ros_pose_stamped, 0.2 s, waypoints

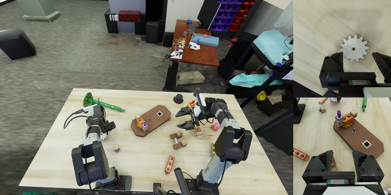R 331 -123 164, -1 87 -50, 100 1 0, 58. L 277 375 54, 14 23 -96, 55 -83 -11, 86. Camera -58 76 865, 63 1 -78, 4 -100 2
right_pose: {position: {x: 0.3308, y: -0.1231, z: 0.1637}, orientation: {x: -0.609, y: -0.617, z: -0.352, w: 0.355}}
right_gripper: {position: 0.0578}
left_pose: {position: {x: 0.2766, y: 0.3747, z: 0.0536}, orientation: {x: -0.950, y: -0.281, z: -0.102, w: 0.088}}
left_gripper: {position: 0.0862}

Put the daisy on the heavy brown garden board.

right_pose: {position: {x: 0.3308, y: -0.1230, z: 0.1635}, orientation: {x: -0.609, y: -0.616, z: -0.351, w: 0.355}}
right_gripper: {position: 0.0576}
left_pose: {position: {x: 0.2738, y: 0.3763, z: 0.0622}, orientation: {x: -0.967, y: -0.256, z: -0.001, w: 0.005}}
left_gripper: {position: 0.0930}
